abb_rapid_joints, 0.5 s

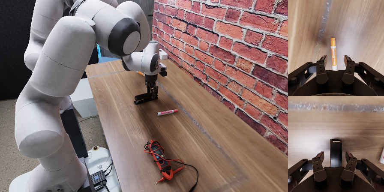R joints 4 36 27 -111 -27 142 4, 535 66 41, 2 -1 -100, 0 -100 1, 57. L joints -6 28 15 -114 -11 140 46, 602 346 75, -1 0 -100, -96 -27 1, 47. Camera 120 -705 688, 34 72 -61, 90 -43 0
T_ROB_R: MoveAbsJ [4.3,35.9,27.2,-111.0,-27.3,141.7,3.9], vmax, fine, tool0;
T_ROB_R: g_MoveTo 57.5;
T_ROB_L: MoveAbsJ [-5.7,27.9,15.5,-113.7,-11.4,140.0,46.2], vmax, fine, tool0;
T_ROB_L: g_MoveTo 46.6;

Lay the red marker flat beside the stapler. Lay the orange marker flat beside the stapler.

T_ROB_R: MoveAbsJ [-4.7,25.8,31.3,-116.9,-19.7,137.9,-2.9], vmax, fine, tool0;
T_ROB_R: g_MoveTo 46.3;
T_ROB_L: MoveAbsJ [-5.3,27.9,15.1,-113.7,-11.4,140.1,46.6], vmax, fine, tool0;
T_ROB_L: g_MoveTo 46.8;
